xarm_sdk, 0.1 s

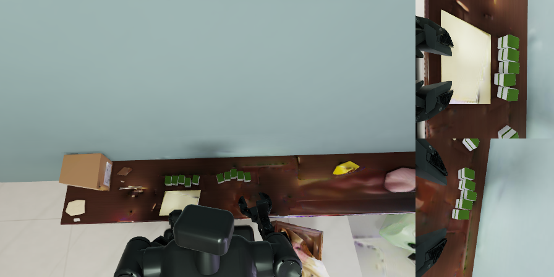R 267 -230 137, 80 12 -59, 15 -99 1, 82. L 199 138 32, 62 -1 -79, -2 -100 0, 51. Camera 72 -7 1395, 38 -1 -93, -5 -100 -1
right.set_servo_cartesian([267.2, -230.3, 137.4, 179.0, -54.0, 9.5])
right.set_gripper_position(850)
left.set_servo_cartesian([198.6, 137.6, 31.6, -179.9, -38.2, -1.2])
left.set_gripper_position(530)

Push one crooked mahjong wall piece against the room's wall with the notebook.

left.set_servo_cartesian([168.8, 135.0, 25.7, -179.8, -39.9, -0.6])
left.set_gripper_position(525)
